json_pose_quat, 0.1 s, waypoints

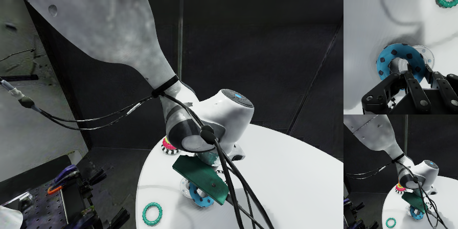R 505 -264 45, -3 20 -98, -17 96 20, 29. Camera 254 -417 473, 60 64 -48, 72 -69 -1
{"arm": {"position": [0.505, -0.264, 0.045], "rotation": [0.008, 0.086, -0.991, -0.102], "gripper": 0.029}}

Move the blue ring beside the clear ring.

{"arm": {"position": [0.503, -0.264, 0.046], "rotation": [0.010, 0.087, -0.991, -0.100], "gripper": 0.040}}
